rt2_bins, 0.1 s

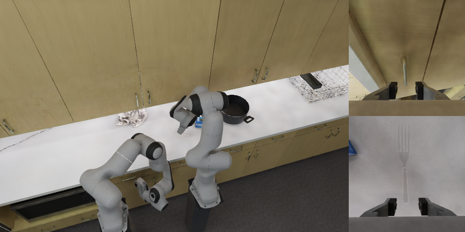R 456 -294 61, 10 31 -95, -76 64 12, 37. L 197 131 -112, 83 55 -11, -15 3 -99, 31. Camera -616 84 1541, 62 -18 -76, -28 -96 0

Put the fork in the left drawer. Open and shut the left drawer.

0 128 128 128 128 128 128 126 128 128 129 127 128 128 156
